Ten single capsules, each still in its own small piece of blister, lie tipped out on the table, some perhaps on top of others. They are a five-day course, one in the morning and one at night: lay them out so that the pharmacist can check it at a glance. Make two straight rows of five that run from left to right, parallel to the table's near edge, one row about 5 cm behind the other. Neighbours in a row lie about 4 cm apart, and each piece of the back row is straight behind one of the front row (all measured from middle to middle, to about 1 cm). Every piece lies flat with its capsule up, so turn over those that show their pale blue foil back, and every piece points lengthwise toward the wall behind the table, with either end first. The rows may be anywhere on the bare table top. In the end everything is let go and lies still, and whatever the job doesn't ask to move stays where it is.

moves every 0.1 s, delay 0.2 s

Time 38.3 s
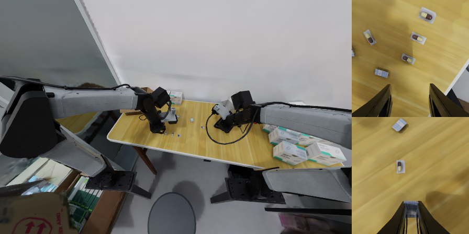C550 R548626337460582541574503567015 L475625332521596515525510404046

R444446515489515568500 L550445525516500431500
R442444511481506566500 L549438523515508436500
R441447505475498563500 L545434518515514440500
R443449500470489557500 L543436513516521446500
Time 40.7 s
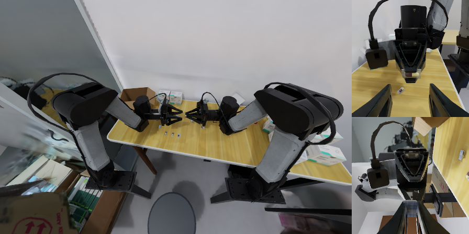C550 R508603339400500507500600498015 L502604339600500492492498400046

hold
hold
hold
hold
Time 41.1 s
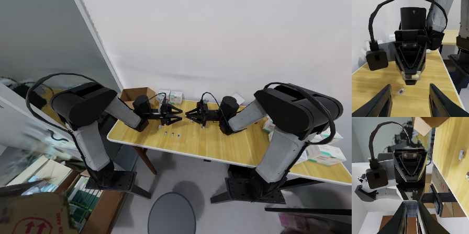C550 R508604339400500507500600498015 L503603339600500492492499400046

L511501501
L521502501
L523502500
L520506500
L510511504497497502500
L505513506497496503500
L503512507497497502500
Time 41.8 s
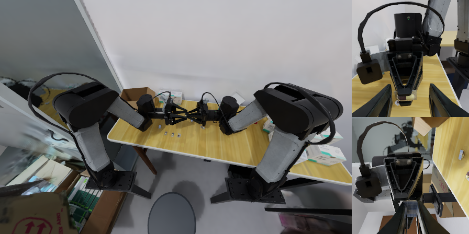C550 R508604339400500507500600498015 L508601337599499489489501401046

L503512506497497502500
L503511505498498502500
L503511505498498502500
L502510504
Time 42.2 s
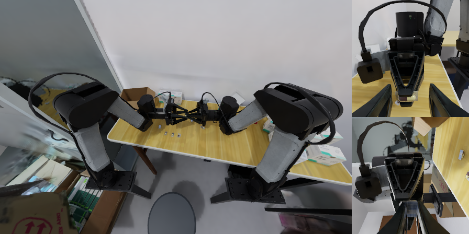C550 R508604339400500507500600498015 L509601337600499491491500400046

L501506502
L501503501
hold
hold
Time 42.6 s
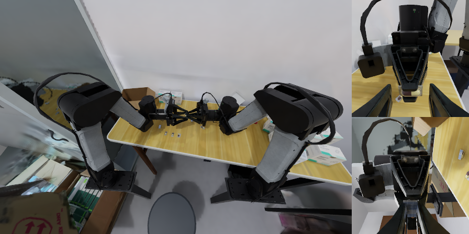C550 R508604339400500507500600497015 L509604338600501493493498400046

hold
hold
L499500499500500500495
L498500500500500500495
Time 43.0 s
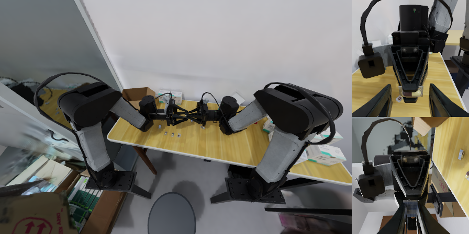C550 R508604339400500507500600497015 L509604339600501493493498400046

L498500500500500500490
L498500499500500500490
L498500499500500500490
L498500499500500500490
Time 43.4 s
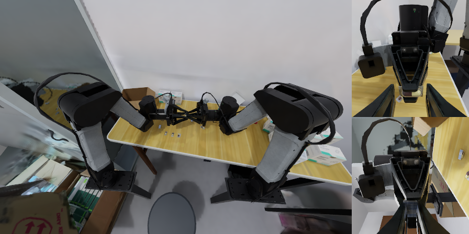C550 R508604339400500507500600497015 L509604339600501493493498400037

L498500499500500500490
L499500499500501500490
L499500499500500500490
L499500499500500500495
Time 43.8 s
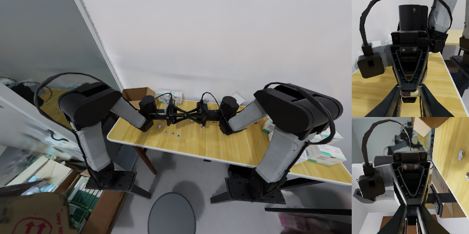C550 R508604339400500508500600497015 L509604338600501493493499400025

R500500499500500499522 L500500499500500500495
R500500499500500500522 L500500499500500500495
R508499499501500500514 L492500499499500500505
R515498498501501500500 L484500500
